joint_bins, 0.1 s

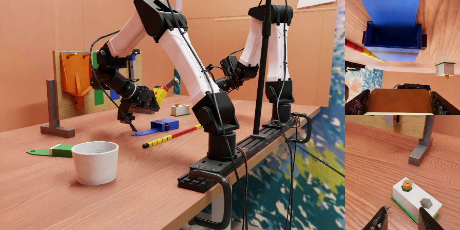R joints -25 95 27 36 -49 -28, 367 -289 90, 83 44 -35, 47 -88 3, 30. L joints -13 128 95 -63 53 -85, 365 26 81, -24 -77 -59, 96 -27 -5, 52. Camera -320 965 277, 53 -83 -19, -84 -54 0

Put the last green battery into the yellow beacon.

131 132 130 132 129 127 79 128 128 128 128 128 128 27
